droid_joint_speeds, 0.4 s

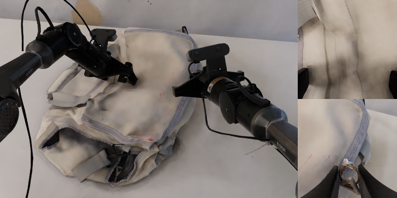R joints 24 109 -70 1 4 -1, 480 -93 147, 73 29 -62, 39 -92 3, 23. L joints -12 132 -107 -30 52 20, 508 116 73, 25 -43 -87, -32 -88 35, 94. Camera 0 -37 730, 56 8 -82, 13 -99 0

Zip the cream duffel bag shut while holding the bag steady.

[0.22, -0.34, 0.45, 0.05, 0.10, -0.04, 1.00, 0.00, 0.00, 0.00, -0.01, 0.00, 0.01, 0.03]
